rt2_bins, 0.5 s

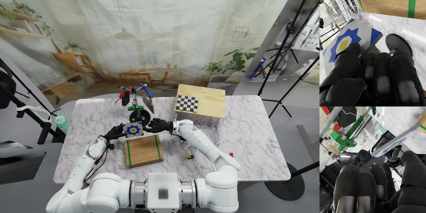R 419 90 243, -4 74 -67, -11 -67 -73, 33, tips -2 -122 194, 16 -155 192, 11 -119 114, 15 -111 103, 21 -115 96. L 425 237 189, 5 -97 -23, 95 12 -30, 6, tips -18 148 195, -13 149 194, -11 118 119, -7 115 105, 2 117 92. Camera -119 -7 1290, 56 2 -83, -1 -100 -3

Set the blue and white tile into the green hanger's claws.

0 127 129 128 128 128 129 154 128 128 128 128 128 128 128 128 128 128 128 128 128 128 128 150 115 144 137 72 123 255 128 128 128 128 128 128 128 128 128 128 128 128 128 128 128
